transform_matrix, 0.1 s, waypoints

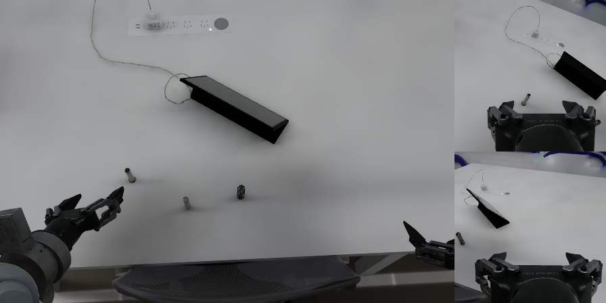R 308 -338 198, 80 22 -56, 28 -96 1, 102. L 382 235 180, 71 -24 -66, -1 -94 33, 87. Camera 93 25 1002, 40 -2 -92, -6 -100 0
right matrix: 0.540 0.277 0.795 0.308 0.165 -0.961 0.222 -0.338 0.825 0.012 -0.564 0.198; gripper: 0.102
left matrix: 0.706 -0.006 0.708 0.382 0.231 -0.943 -0.238 0.235 0.670 0.331 -0.664 0.180; gripper: 0.087

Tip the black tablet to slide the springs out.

left matrix: 0.736 0.200 0.646 0.443 0.461 -0.847 -0.263 0.170 0.495 0.492 -0.717 0.174; gripper: 0.075
